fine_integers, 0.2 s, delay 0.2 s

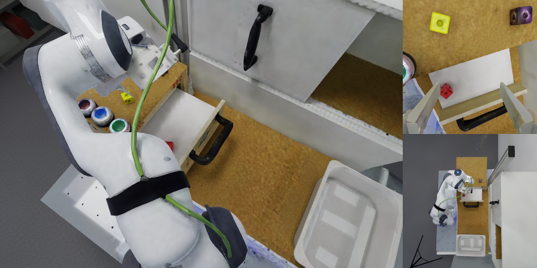R 272 408 383, 22 -2 -97, 95 -24 22, 80. Camera 4 24 926, 37 22 -90, 53 -85 1
27247,40750,38346,23479,18315,2459,7960

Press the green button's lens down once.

23918,41768,36959,23795,19338,1273,2347
